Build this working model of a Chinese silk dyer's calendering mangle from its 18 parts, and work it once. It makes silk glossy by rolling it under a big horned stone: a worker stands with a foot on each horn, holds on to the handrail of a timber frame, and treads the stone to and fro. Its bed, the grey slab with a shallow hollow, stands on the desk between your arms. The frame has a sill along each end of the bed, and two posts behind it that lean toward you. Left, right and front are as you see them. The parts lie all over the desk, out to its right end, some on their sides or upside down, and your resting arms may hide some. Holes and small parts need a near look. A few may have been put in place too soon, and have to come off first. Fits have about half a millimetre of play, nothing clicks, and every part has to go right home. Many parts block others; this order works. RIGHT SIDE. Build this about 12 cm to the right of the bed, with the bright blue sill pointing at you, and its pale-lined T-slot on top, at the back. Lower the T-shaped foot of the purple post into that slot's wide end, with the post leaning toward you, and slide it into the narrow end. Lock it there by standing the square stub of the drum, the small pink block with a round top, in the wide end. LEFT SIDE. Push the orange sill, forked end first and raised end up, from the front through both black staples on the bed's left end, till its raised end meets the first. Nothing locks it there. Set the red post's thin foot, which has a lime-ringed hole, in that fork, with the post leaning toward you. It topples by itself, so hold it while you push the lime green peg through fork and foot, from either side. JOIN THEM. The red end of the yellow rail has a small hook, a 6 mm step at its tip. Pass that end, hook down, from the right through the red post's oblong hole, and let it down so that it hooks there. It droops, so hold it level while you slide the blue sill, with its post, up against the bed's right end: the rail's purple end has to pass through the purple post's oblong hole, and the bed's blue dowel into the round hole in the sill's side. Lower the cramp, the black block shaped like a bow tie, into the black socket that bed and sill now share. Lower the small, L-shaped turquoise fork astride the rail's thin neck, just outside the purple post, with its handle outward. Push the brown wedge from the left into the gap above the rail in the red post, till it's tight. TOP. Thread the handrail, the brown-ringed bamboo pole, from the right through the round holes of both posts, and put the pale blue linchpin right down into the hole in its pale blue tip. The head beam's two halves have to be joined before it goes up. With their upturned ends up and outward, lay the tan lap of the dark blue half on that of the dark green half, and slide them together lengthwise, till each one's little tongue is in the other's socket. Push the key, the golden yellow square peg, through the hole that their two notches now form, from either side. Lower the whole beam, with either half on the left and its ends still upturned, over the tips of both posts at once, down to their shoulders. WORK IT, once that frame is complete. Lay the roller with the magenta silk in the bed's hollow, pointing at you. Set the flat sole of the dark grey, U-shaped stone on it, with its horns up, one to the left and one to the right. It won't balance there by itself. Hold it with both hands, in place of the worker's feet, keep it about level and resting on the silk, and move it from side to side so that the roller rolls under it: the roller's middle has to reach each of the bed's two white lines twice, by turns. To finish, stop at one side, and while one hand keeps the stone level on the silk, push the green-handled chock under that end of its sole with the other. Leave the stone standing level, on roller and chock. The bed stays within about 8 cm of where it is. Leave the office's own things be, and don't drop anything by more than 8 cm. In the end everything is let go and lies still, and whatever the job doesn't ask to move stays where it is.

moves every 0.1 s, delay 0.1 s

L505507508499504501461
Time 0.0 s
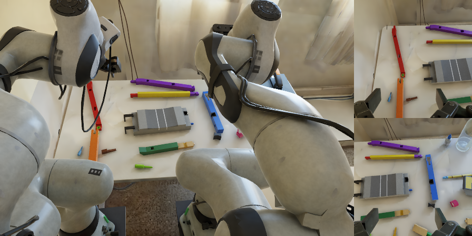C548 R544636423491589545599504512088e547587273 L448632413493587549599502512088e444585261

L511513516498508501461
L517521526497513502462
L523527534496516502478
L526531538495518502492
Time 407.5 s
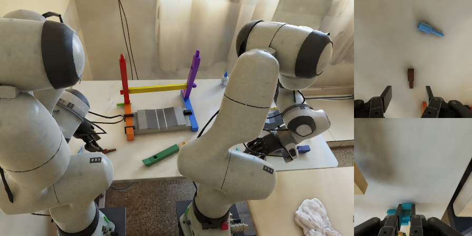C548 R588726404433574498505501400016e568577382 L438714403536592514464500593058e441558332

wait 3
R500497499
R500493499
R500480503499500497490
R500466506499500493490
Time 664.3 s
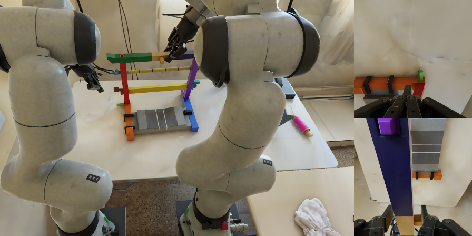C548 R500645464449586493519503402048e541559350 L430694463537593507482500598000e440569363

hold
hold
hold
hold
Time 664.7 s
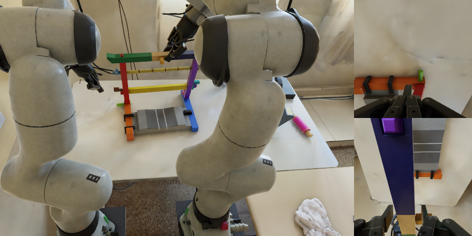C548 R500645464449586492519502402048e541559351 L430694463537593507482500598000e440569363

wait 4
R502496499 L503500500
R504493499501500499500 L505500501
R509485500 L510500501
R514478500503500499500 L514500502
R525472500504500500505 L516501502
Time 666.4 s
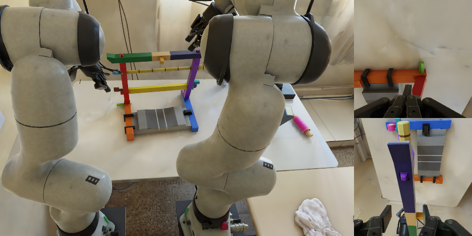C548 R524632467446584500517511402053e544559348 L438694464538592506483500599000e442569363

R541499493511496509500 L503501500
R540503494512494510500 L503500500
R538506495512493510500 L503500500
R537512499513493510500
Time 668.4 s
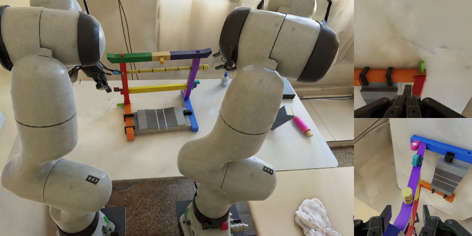C548 R551653471424563518518547414053e554562360 L439695465538592507480501598000e442569364

R497509505505502501500
R498507505505502501500
R498505504505502500500
R498504503505501500500
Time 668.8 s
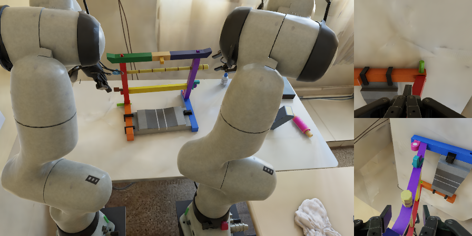C548 R551655472424562519518548414053e554563361 L439694464538592507481501598000e442569363

R498504503505501500500
R498503501503501500500
R498502500
R498500500
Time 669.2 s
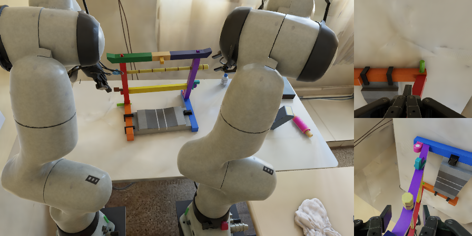C548 R551656473424561521517551415053e554563361 L439694464538592507481500598000e442569363

R498498500
R499497499
R500497499
R501497498
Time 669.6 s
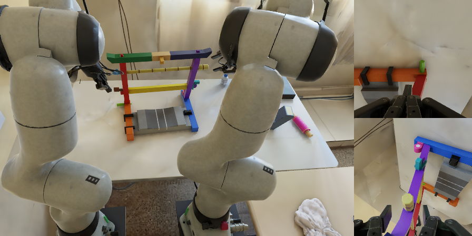C548 R550657473424561522517551416053e554563361 L439694464538592507481500598000e442569363

R501497498
R501497498
R500498498
R499499498
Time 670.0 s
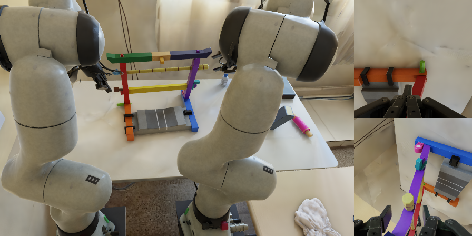C548 R551656473424561522517551416053e554563361 L439694464538592507481500598000e442569363

R499500498
hold
hold
hold
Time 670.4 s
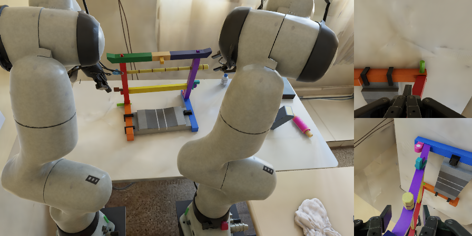C548 R551656473424561522517551416053e554562360 L439694464538592507481500598000e442569363

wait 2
L503500501
L506500502
L509501503
L511501503
L512500504
L510500503
L510500503
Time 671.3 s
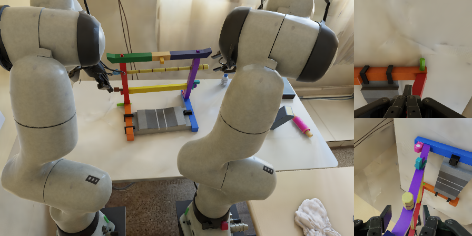C548 R551656473424561522517551416053e554562360 L441694465538592507482500598000e442569363

L511500503
L514500504
L516500504
L515500503
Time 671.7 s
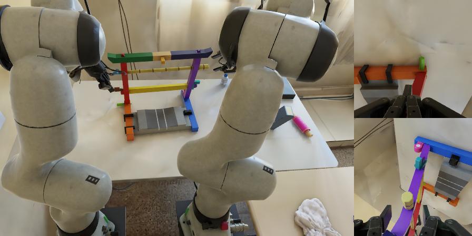C548 R551656473424561522517551416053e554562360 L442694465538592507483500598000e443569363

L514500503
L513500502
L513500502
L513500502
L513500502
L513500502
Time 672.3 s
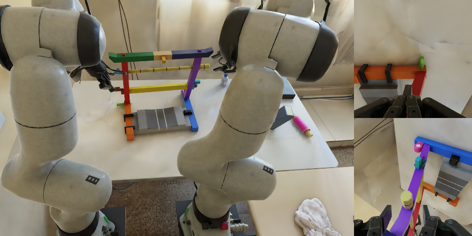C548 R551656473424561522517551416053e554562360 L443694465537593507482500598000e443569363

L513500502
L513500502
L510500501
L507500501
L501500500
L495500498
L484500495500499500500
L474500492500498500500
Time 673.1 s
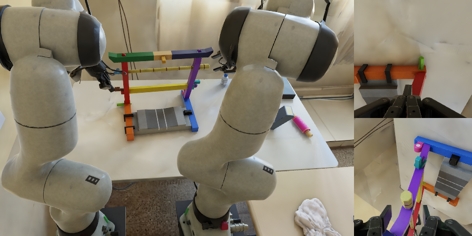C548 R551656473424561522516551416053e554562360 L442694465537593507481500598000e443569363

L481499483499490500500
L491499474499484499500
L506502463498481498500
L516505456497481496500
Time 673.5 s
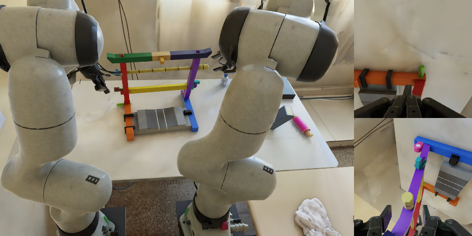C548 R551656473424561522516551416053e554562360 L437696462535593509473501596000e442568361

L523507452497482495500
L525509452497482494500
L524510453497482494500
L523510454497482494500
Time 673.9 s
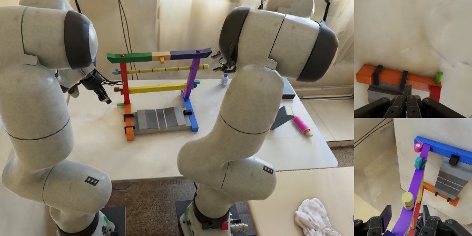C548 R551656473424561522516551416053e554562360 L442699449535593511457505590000e441564353

L517505468498487495500
L517504468498487495500
L518505468498485494500
L520507463497483494500
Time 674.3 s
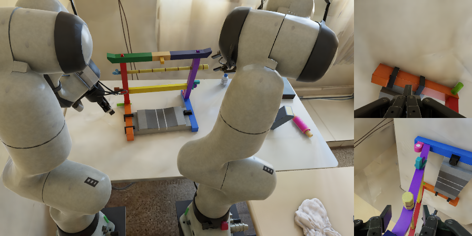C548 R551656473424561522516551416053e554562360 L446703438537592512447510584000e441562347

L522509458497482494500
L523509457497482494500
L523508456497482494500
L523508463497483495500
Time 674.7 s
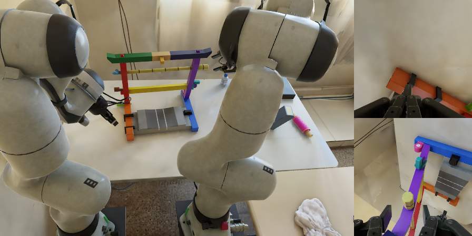C548 R551656473424561522516551416053e554562360 L452708425539591514435516575000e441560343

L523509470498484496500
L523509477499484496500
L523511480500485497500
L520511487501488498500
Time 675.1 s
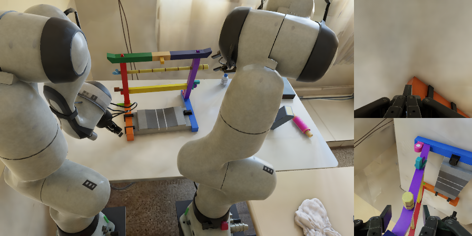C548 R551656473424561522516551416053e554562360 L458713415540590517425521563000e442560340

L517511492501490499500
L515512498501491500500
L514515501501492500500
L513518501500493501500
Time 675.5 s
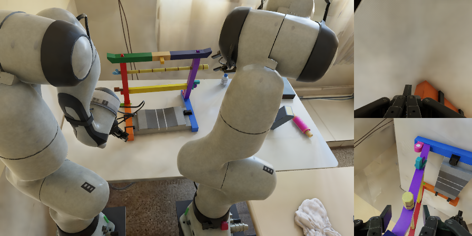C548 R551656473424561522516551416053e554562360 L464715412539589522419522555000e444560340

L512520502500493502500
L509517505500495502500
L506516510500496502500
L502515514
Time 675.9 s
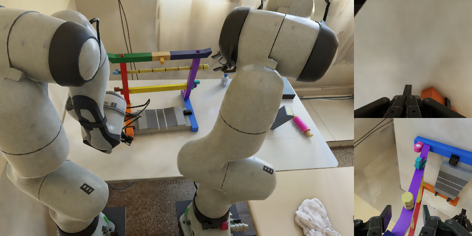C548 R551656473424561522517551416053e554562360 L467718410538590524416522550000e447561343

L500515516
L500515516
L500515516
L500515516
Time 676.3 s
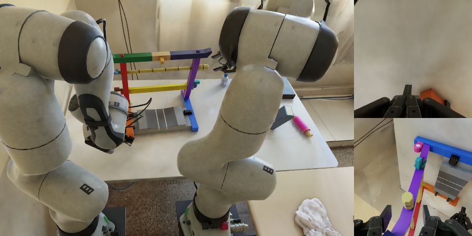C548 R551656473424561522517551416053e554562360 L467720411537590524416521549000e449562346

L500513515
L501511513
L501508511
L501507510
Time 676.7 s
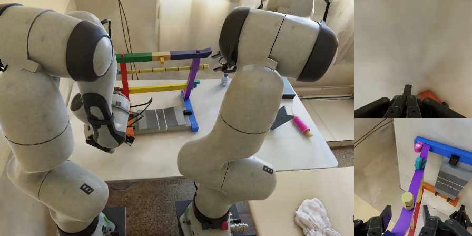C548 R551656473424561522517551416053e554562360 L467722413536590523415521549000e450563349

L501506510
L501505510
L501505508
L500505506
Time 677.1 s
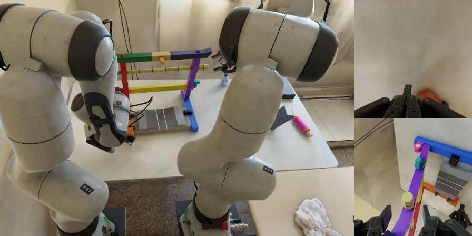C548 R551656473424561522517551416053e554562360 L468723414536590524415521549000e451563351

L500504503
L500502501
hold
L501498499
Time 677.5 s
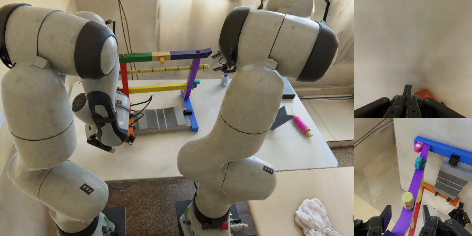C548 R551656473424561522517551416053e554562360 L467725415536590524415521548000e452565353

L501497498
L501497499
L501497499
L500497499
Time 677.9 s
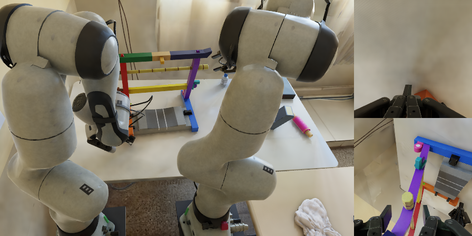C548 R551656473424561522517551416053e554562360 L467725416536590524415521549000e452565353

L500497499
L500497499
L500497499
L500497499
L500497499
L500497499
L500497499
L500497499
L500498498
L500498498
L500499497
hold
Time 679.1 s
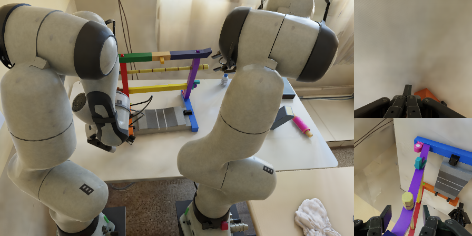C548 R551656473424561522517551416053e554562360 L468724415536590525415521549000e452564352

hold
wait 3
R491507504 L499500503
R484513506499499500500 L499500504
R480518508 L499500506
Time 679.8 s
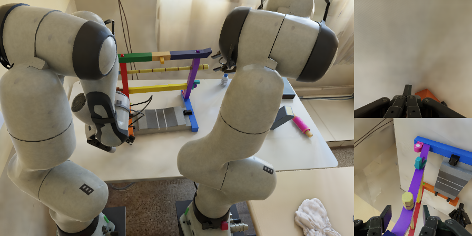C548 R550656473424561522517551416053e554562360 L468724415536590525415521548000e451564352

R478520509 L498500508
R481519510 L498500510
R483516510 L498500511
R486513510 L497500511
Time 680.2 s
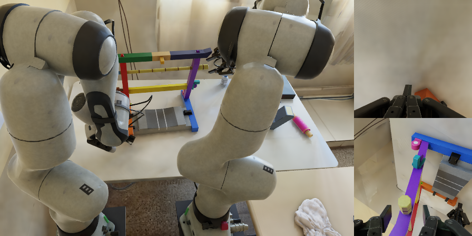C548 R545660473423562518519549415053e553563363 L468724415536590525415521548000e451564352

R489509509501503500500 L497501510
R490508508501504500500 L496502511
R489508508502504501500 L496502512
R489507508502504501500 L496503512
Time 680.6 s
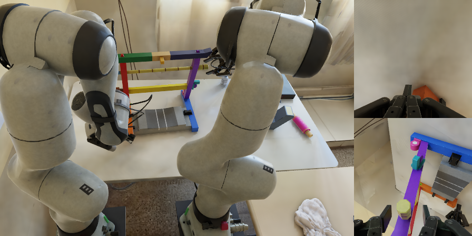C548 R543662474424563517520548415053e553564364 L467723417536590525415521548000e451564352

R490506507502504501500 L496503513
R492505508502504501500 L496504513
R493504508502504501500 L496505512
R493503507502504502500 L496505511
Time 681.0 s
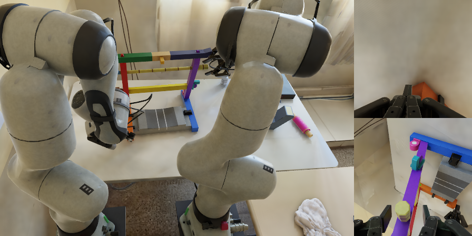C548 R542663474424563517521548415053e553564364 L467723418536590525415521548000e451564352

R493503507502504502500 L496505511
R494503505502503501500 L496505511
R496502503 L496505511
R499501501 L496505511
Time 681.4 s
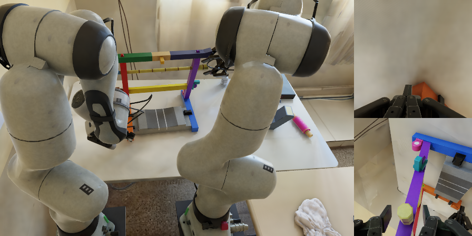C548 R541664476424562520517549414053e553564364 L467722418536590525415521548000e451564352

R500499500 L496506510
R501498500 L496506509
R501498499 L496506509
R501498499 L496505509
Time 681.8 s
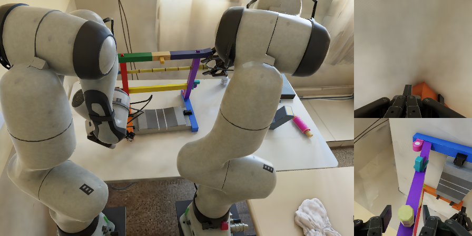C548 R540665476424562521517549414053e552564364 L467722419536590524415521549000e451564352

R501498499 L496505509
R501498499 L496505509
R501498499 L496505509
R501498499 L496505509
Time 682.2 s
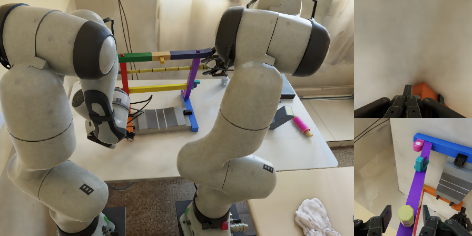C548 R540665476424562521517550415053e552564364 L467723419536590524415521549000e451564352

R501498499 L496505509
R501498499 L496505509
L496505509
L496505509
L496505509
L496505509
L496505509
L496505509
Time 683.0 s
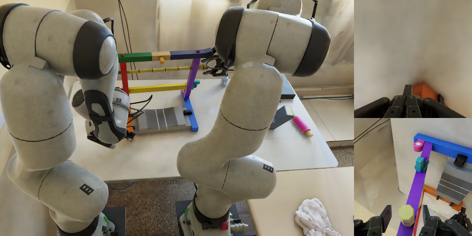C548 R541664476424562521517550415053e552563364 L467723419536590524415521549000e451564352

L496505509
L496505509
L496505509
R499501499499500500460 L496505509
R500501499499500500460 L496505509
R500500499499500500460 L496505509
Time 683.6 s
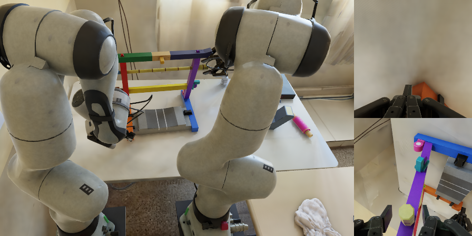C548 R541664476424562521517550415043e552563364 L467723419536590524415521549000e451564352

R500500499499500500466 L496505509
R500500499499500500478 L496505509
R500500499499500500478 L496505509
R500500499499500500478 L496505509
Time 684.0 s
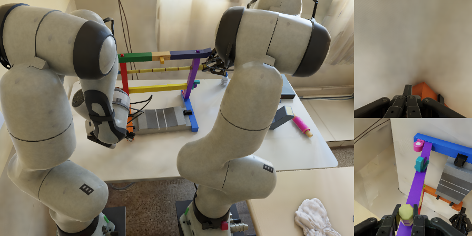C548 R541664476424562521517550415023e552563364 L467723419536590524415521549000e451564352

L496505509
L496505509
L496505509
L496505509
L496505509
L496505509
L496505509
L496505509
L496505509
L496505509
L496505509
L496505509
R501500500497499499490 L496505509
R501500500494499499490 L496505509
R501500500489499498490 L496505509
R500501501486499497490 L496505509
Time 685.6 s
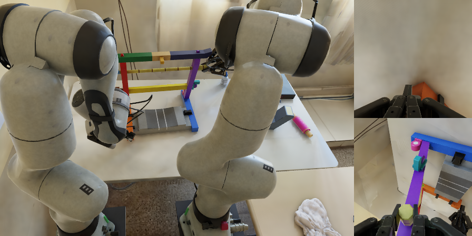C548 R541664475425563519516546413023e552563364 L467723419536590524415521549000e451564352

R499501502483499496490 L496505509
R499502504481498496490 L496505509
R499503505480498496490 L496505509
R499503506480497496490 L496505509
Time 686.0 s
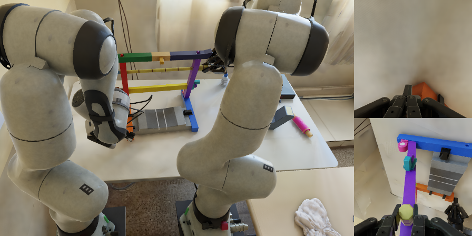C548 R541664473427568509517530406023e552564366 L467723419536590524415521549000e451564352

R499503507480497497490 L496505509
R499503507480497497490 L496505509
R499503506482497497490 L496505509
R498503506484497497490 L496505509
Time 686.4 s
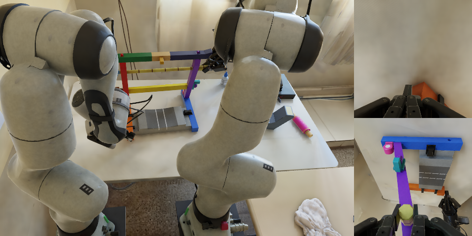C548 R541664473430571495517510402023e553567371 L467723419536590524415521549000e451564352

R498503506489497498490 L496505509
R498503506493497499490 L496505509
R499502506496497500490 L496505509
R499502505498498500490 L496505509
